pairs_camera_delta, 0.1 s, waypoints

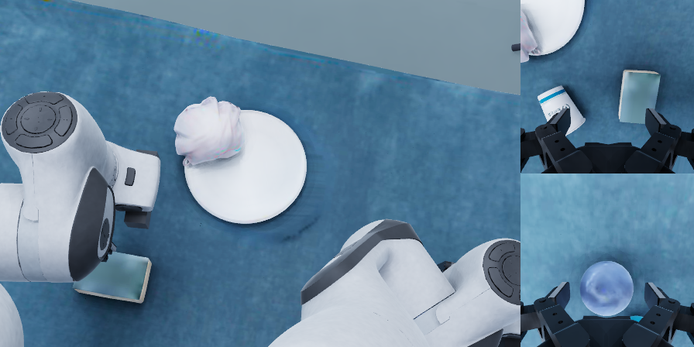R 256 220 943, 0 37 93, -19 91 -36, 84. L -207 60 896, -1 33 94, -10 94 -33, 85. Camera 1003, 0 -37 -93

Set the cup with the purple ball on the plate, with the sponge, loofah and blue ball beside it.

R: position x=+0 y=-1 z=-1 rotation rx=+0.4 ry=-0.2 rz=-0.1 grip=+1 | L: position x=+59 y=-80 z=+32 rotation rx=-2.1 ry=-2.5 rz=-7.4
